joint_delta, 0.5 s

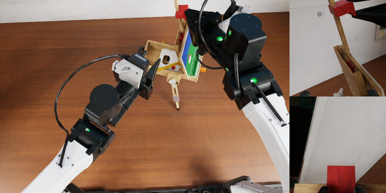R joints 16 81 81 -12 -10 75, 434 -101 403, 88 42 -21, -9 -29 -95, 20. L joints -36 69 50 20 0 0, 341 2 358, 81 -59 1, -59 -81 2, 41. Camera 27 32 896, 37 -2 -93, -5 -100 0

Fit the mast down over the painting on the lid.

R507502487503513501480 L500500500500500500501
